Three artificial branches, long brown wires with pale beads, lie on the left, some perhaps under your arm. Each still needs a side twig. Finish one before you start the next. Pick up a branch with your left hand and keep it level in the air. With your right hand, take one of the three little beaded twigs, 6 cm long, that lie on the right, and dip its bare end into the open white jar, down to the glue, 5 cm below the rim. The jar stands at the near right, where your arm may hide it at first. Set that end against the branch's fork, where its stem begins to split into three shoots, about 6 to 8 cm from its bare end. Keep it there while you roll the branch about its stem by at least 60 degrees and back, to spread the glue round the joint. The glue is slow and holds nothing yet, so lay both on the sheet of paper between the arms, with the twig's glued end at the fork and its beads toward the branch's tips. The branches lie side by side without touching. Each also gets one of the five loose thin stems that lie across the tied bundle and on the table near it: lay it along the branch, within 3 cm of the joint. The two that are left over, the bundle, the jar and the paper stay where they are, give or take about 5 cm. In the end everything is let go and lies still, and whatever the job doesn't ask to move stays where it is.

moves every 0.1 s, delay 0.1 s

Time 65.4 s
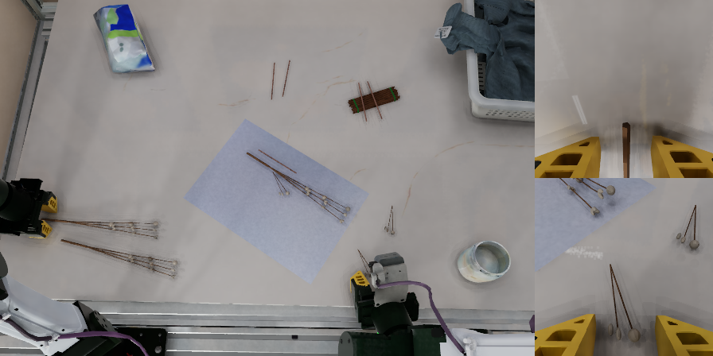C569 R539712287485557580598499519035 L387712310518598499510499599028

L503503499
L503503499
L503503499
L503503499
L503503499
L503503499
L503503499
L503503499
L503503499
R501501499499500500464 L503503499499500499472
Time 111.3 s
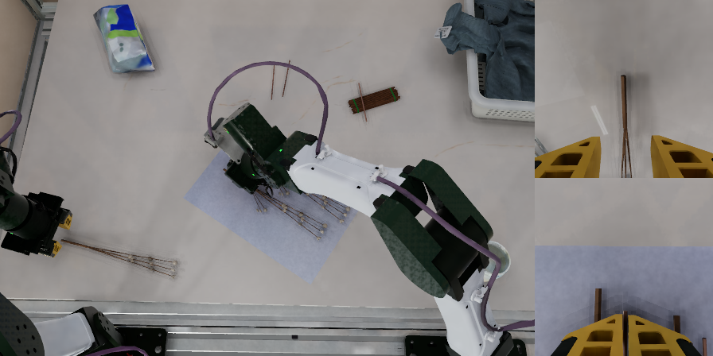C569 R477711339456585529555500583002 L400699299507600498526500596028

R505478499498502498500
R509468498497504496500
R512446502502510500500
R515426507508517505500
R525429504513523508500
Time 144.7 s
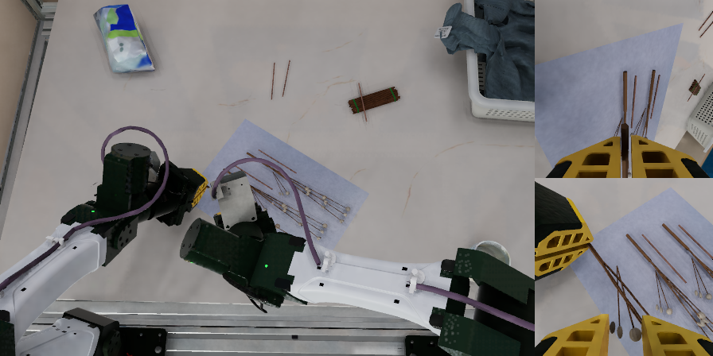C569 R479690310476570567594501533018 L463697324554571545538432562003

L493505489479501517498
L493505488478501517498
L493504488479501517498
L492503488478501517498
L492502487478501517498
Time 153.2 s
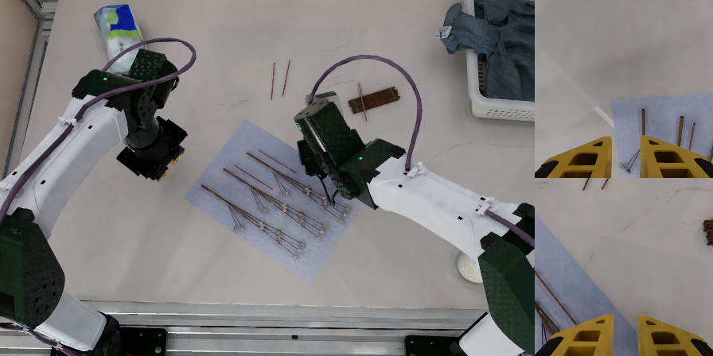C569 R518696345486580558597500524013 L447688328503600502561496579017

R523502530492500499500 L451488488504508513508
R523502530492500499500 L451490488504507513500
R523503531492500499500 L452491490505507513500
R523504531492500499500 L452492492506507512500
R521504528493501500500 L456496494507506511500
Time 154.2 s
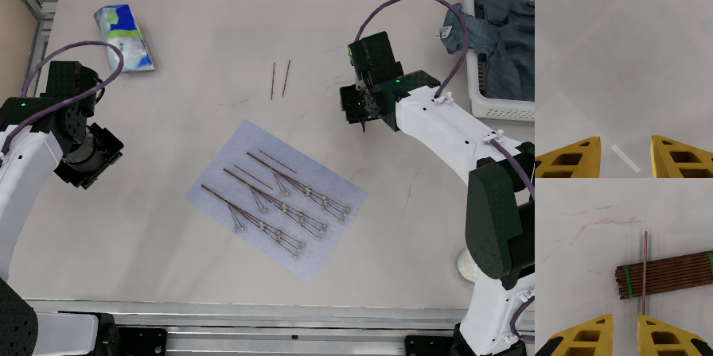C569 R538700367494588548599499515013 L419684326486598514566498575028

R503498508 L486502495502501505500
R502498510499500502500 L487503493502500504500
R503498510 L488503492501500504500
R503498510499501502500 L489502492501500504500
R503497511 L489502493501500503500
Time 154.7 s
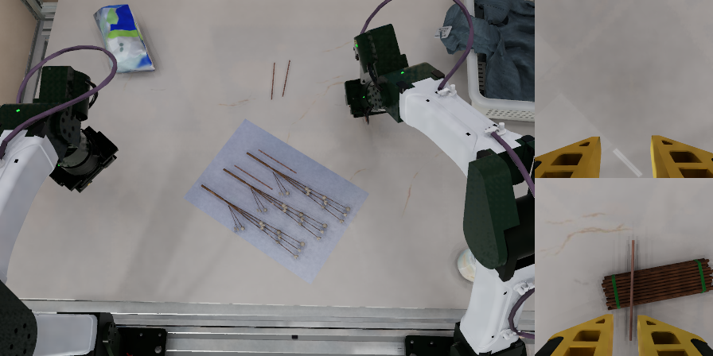C569 R541701370495588547599498514013 L416685325485598515566499575028

R502496510500501502500 L489502492501500503500
R501497507 L490501494502500503500
R500497505 L493500495502501503500
R499497504 L494499496502501503500
R498496504 L494499496502501503500
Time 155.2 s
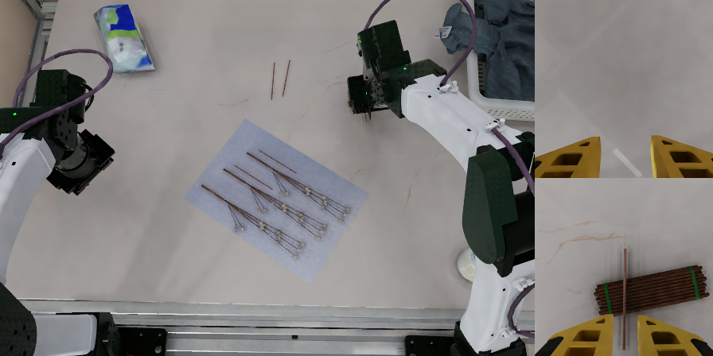C569 R542701372495588547599499513013 L415686324485598514565499576028

R498496504 L494499496501501503500
R498496504 L494499497501501503500
R499497503 L495499499
L497500499
hold
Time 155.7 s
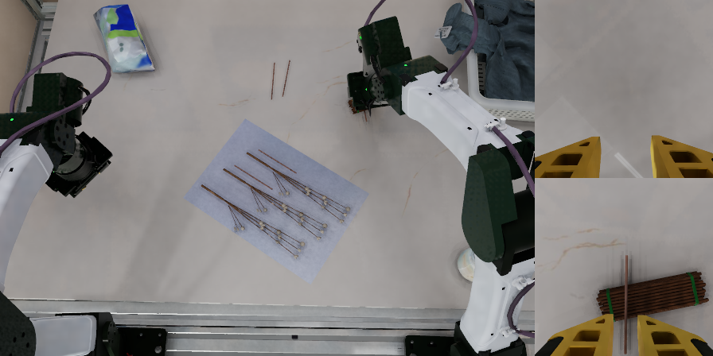C569 R541700373494588548599500513013 L414686323483597516566500575028

R500502499
hold
hold
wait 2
R499503507
R498507513
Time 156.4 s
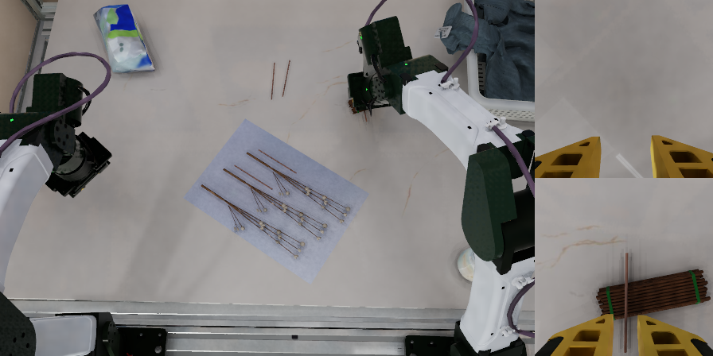C569 R541701373494588547599500513013 L413686323482597516566500575028

R497512521
R497514523
R498513521
R498512516500500500500
R499510511
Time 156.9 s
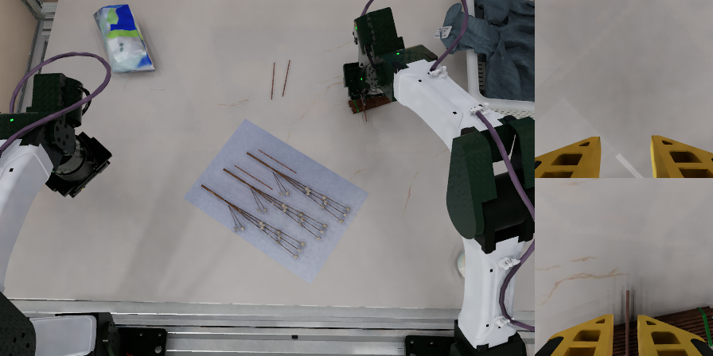C569 R540705381494588547599501512013 L413686323482597516566500575028

R499508506
R499508503
R500508502
R500506502
R500507502
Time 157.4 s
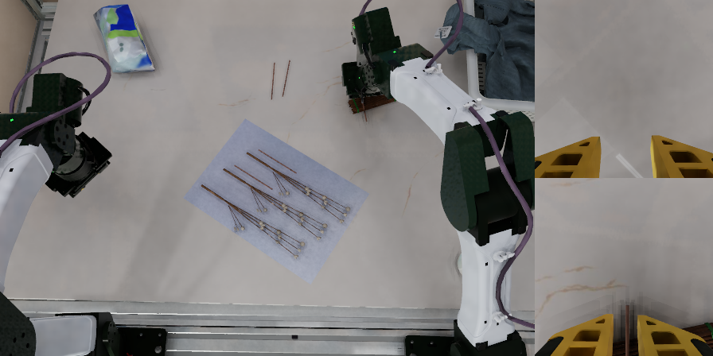C569 R540708383494589546599501512013 L413686323482597516566500575028

R500508502
R500509501
R500511500
R501511499
R501512498
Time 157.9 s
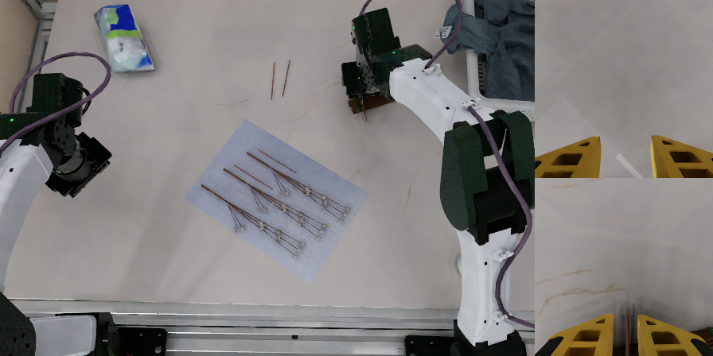C569 R540709384494588547599501512013 L413686323482597516566500575028

R501511497
R501510498
R501511497
R501510497
R501509497
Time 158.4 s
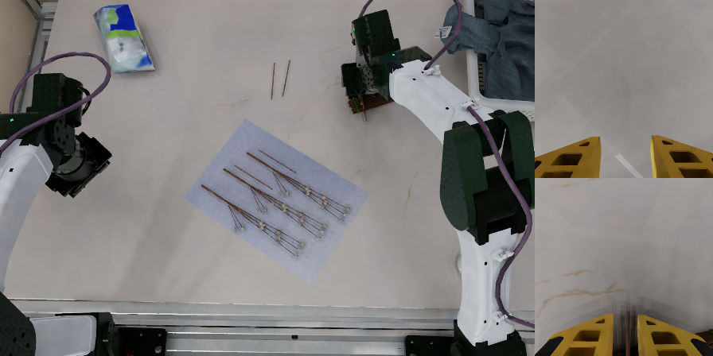C569 R540710384494588547599501512013 L413686323482597516566500575028

R501505499
hold
hold
hold
hold
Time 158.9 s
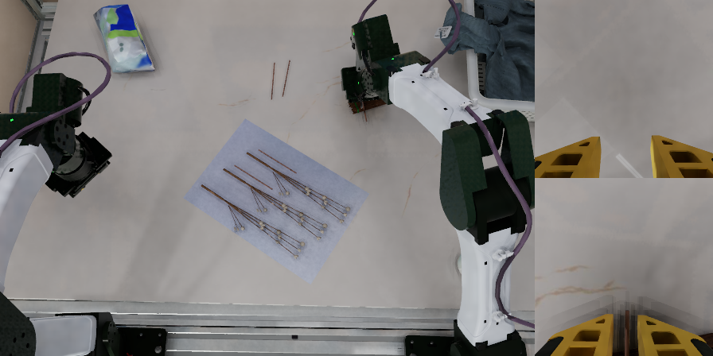C569 R540711383494588547599501512013 L413686323482597516566500575028

hold
hold
R500500500499500499487
R500499500499500499487
hold
hold
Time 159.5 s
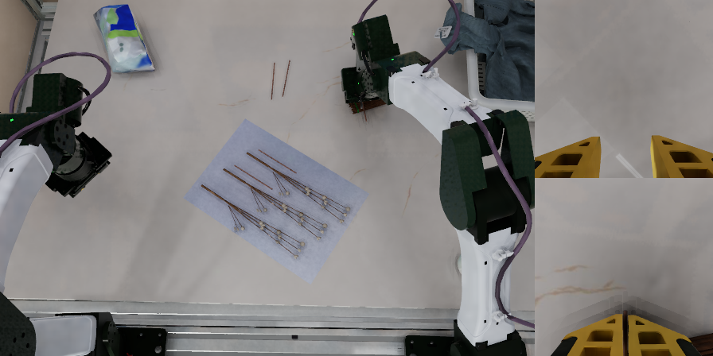C569 R540712383494588547599501512001 L413686323482597516566500575028

hold
hold
R500493500
R500487500
R501477496499500499499
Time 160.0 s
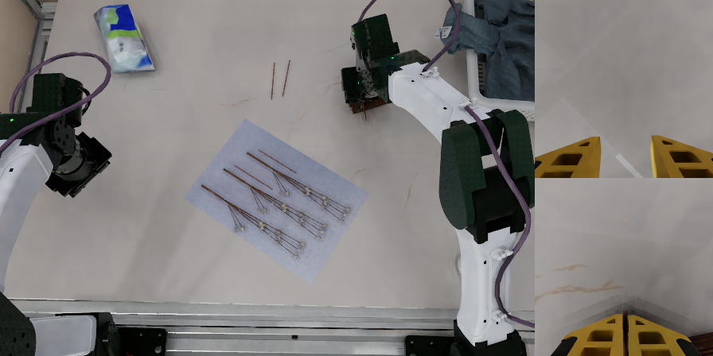C569 R540711383494589546599500512001 L413686323482597516566500575028

R501469494498500499499
R485459487501494500499
R469450483505489502499
R460453477507486503499
R450456473509484504499
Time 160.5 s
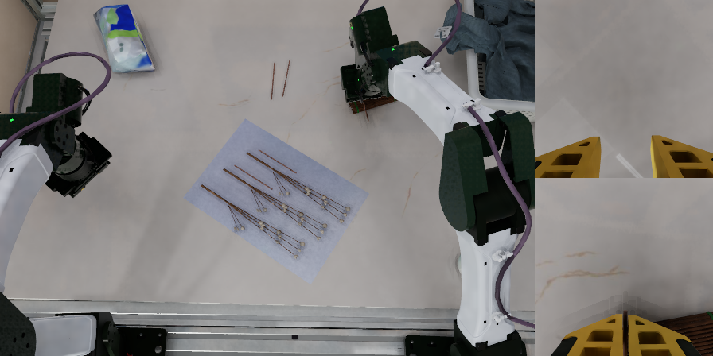C569 R538707380494590542599499516001 L413686323482597516566500575028

R451467470508484505499
R455477471506485505499
R458480473506486505499
R458477473507486505499
R467473482508490505499
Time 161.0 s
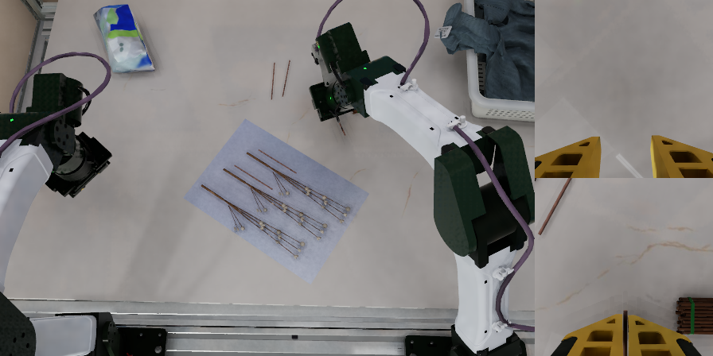C569 R522704369485590541594500534001 L413686323482597516566500575028

R466471482508489506499
R464471480508489506499
R460474474507487506499
R455475469506485506499
R454475469506485506499
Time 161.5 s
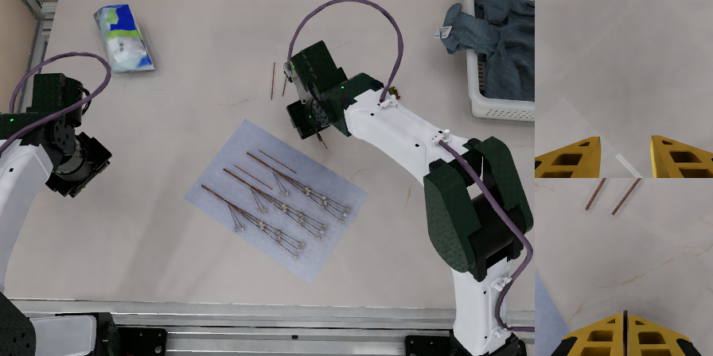C569 R508703359479590539587500549001 L413686323482597516566500575028

R456475470506486506499
R457475470506486506499
R457475469506486507499
R458475469506486507499
R458475468506485507499
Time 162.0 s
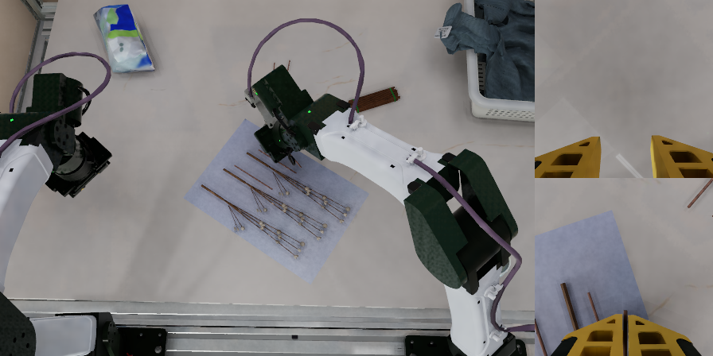C569 R494703349472589535578500562001 L413686323482597516566500575028

R457475468506485507499
R457475469506485507499
R455475470506486508499
R453474473506486509499
R452474476506486510499
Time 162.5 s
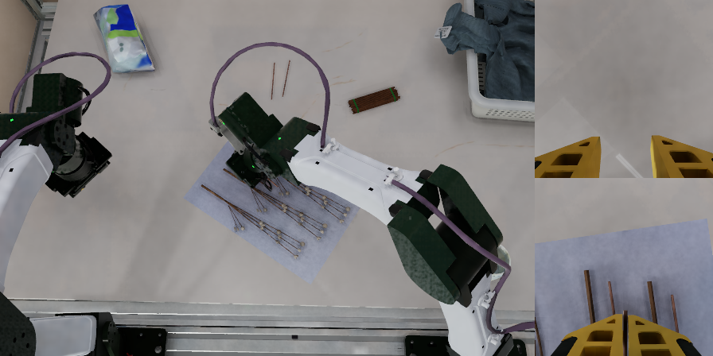C569 R479703336465589530565499576001 L413685323482597516566500575028

R453483481506488510499
R458495484506490510499
R468502489504493508499
R479509493503496506499
R486510496502498505499
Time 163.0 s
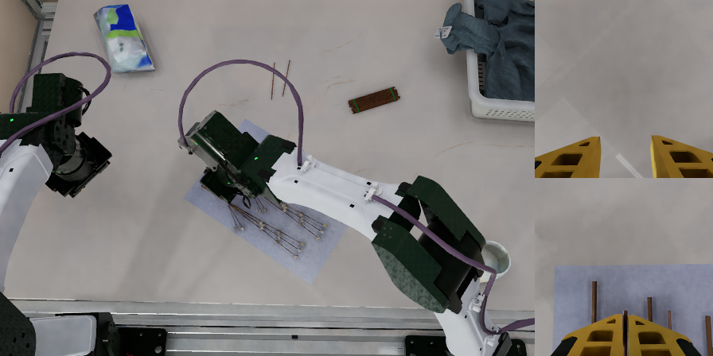C569 R468702331458586530557499582001 L413685323482597516566500575028

R490511497502498504499
R493513495501498503499
R495513494
R495511493500498502499
R494509494500499503499
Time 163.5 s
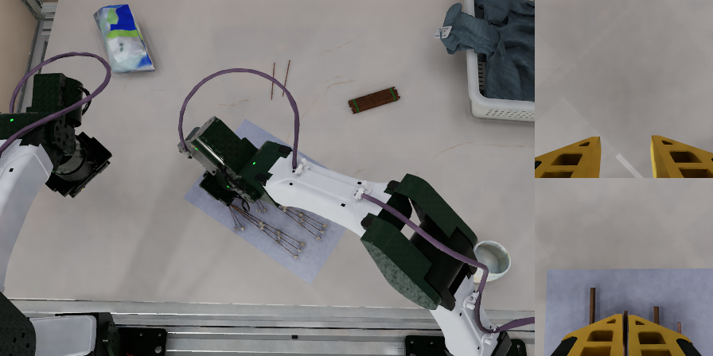C569 R467707332457585530557499582001 L413685323482597516566500575028

R494508494500499503499
R494506494500499503499
R495507493
R496507493500499502499
R496506493
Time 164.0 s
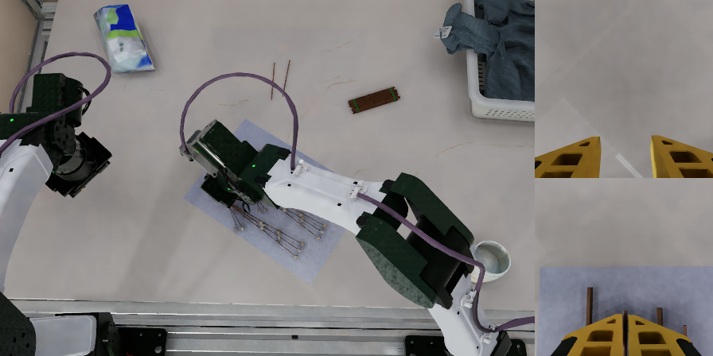C569 R468709331458586530557499582001 L413685323482597516566500575028

R495504493
R495502494
R495502494
R495502494
R495502494
R495501494
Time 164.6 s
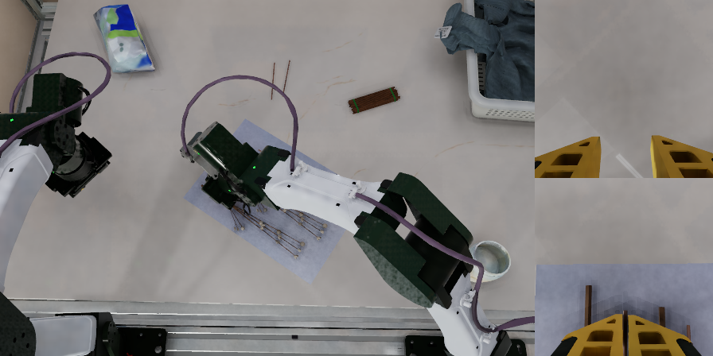C569 R468711331458586529556499583001 L413685323482597516566500575028

R494498496
R496497498
R498497500
hold
hold
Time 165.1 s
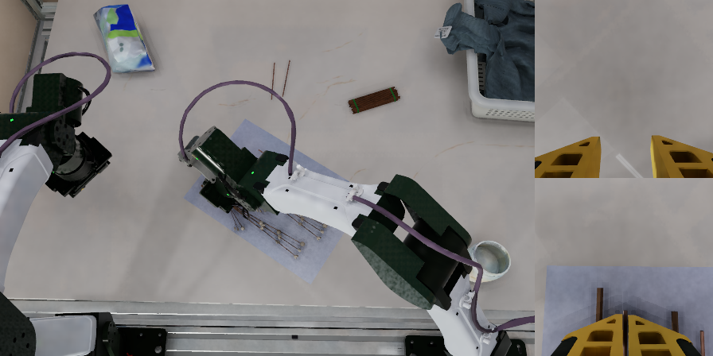C569 R466711330456585529555500583001 L413685323482597516566500575028

hold
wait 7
R501493500500500500514
R501487500500500500507
R506479497498500497500
R511470494497500495500
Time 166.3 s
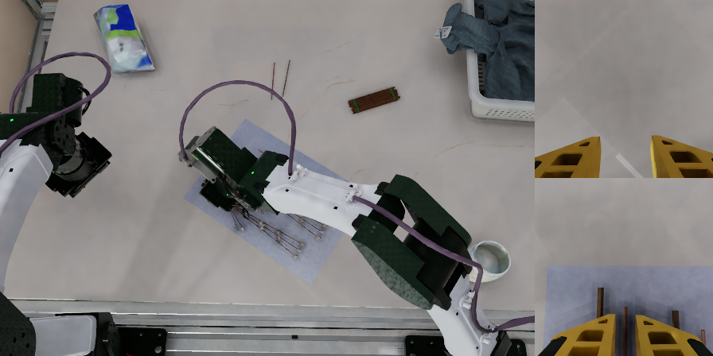C569 R467711329457586528556500583006 L413685323482597516566500575028

R514447499499502498500
R514426506502504503500
R523427513505508506500
R532439519506511508500
R539461520505512506500
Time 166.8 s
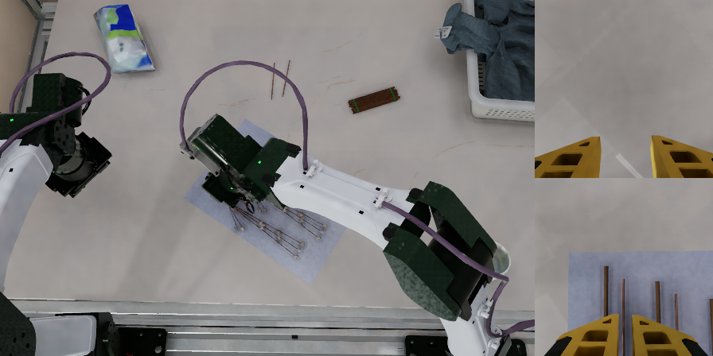C569 R471696328457586529558501582006 L413685323482597516566500575028

R547483517503512502540
R545491516503512501540
R545489515504511501532
R545483517506511502511
R545480518506511503506
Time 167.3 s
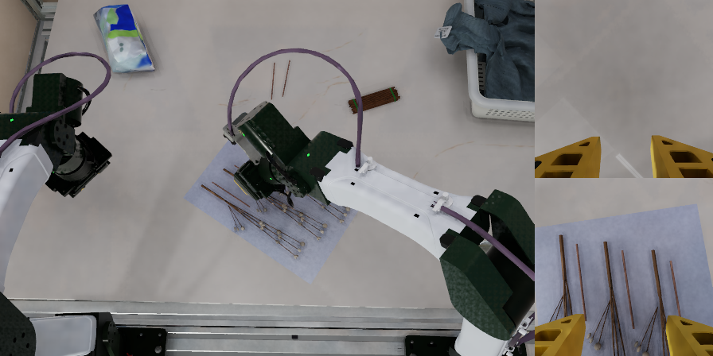C569 R491693331462586533569502573055 L413685323482597516566500575028

R546481517506512503500
R532484514506509502500
R532486513506508502500
R534487514506509501500
R545488515505510501500
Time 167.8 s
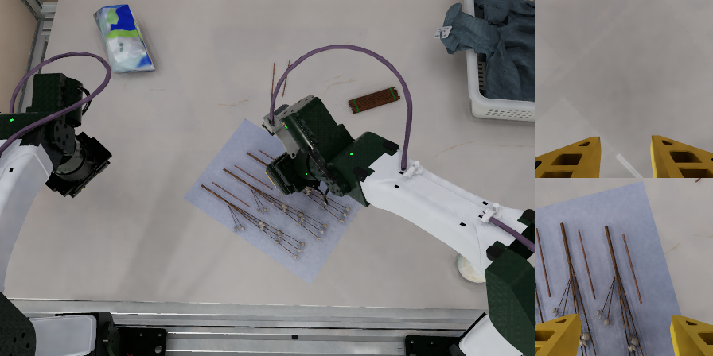C569 R505692333464585538576503565055 L413685323482597516566500575028

R534486514505508501500
R533486513506507501500
R535487512506507500500
R544490511505509500500
R549488514505510500500
